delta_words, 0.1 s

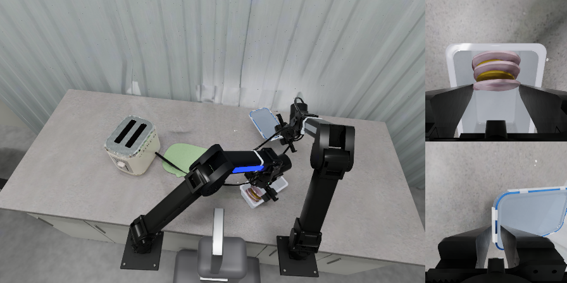R 307 869 625, -16 91 39, -35 -42 84, 13. L 203 927 395, 0 100 1, -54 0 84, 64. Camera 984, 2 82 57, 100 -2 0

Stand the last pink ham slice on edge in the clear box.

R right 0 tipaway 0 close 13 L open 12
